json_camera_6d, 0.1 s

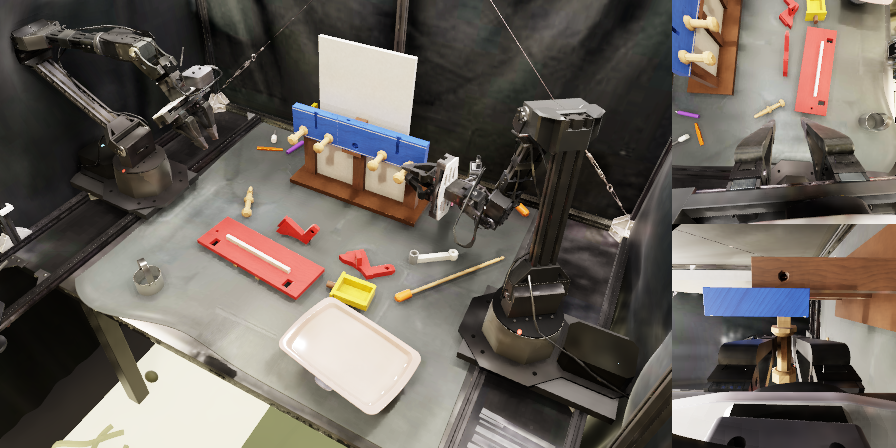R 153 -117 1160, -74 -47 49, -1 73 69, 12. L -279 -184 1157, 53 76 38, -39 62 -69, 33. Camera 855, 0 -74 -68
{"right": {"position": [0.153, -0.117, 1.160], "rotation": [0.674, -0.505, 0.539, -0.005, 0.726, 0.687], "gripper": 0.012}, "left": {"position": [-0.279, -0.184, 1.157], "rotation": [0.757, -0.212, -0.619, -0.388, 0.616, -0.685], "gripper": 0.033}}

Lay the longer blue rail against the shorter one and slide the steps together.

{"right": {"position": [0.164, -0.122, 1.166], "rotation": [0.692, -0.489, 0.531, -0.009, 0.729, 0.684], "gripper": 0.000}, "left": {"position": [-0.279, -0.184, 1.157], "rotation": [0.757, -0.211, -0.619, -0.389, 0.616, -0.685], "gripper": 0.034}}
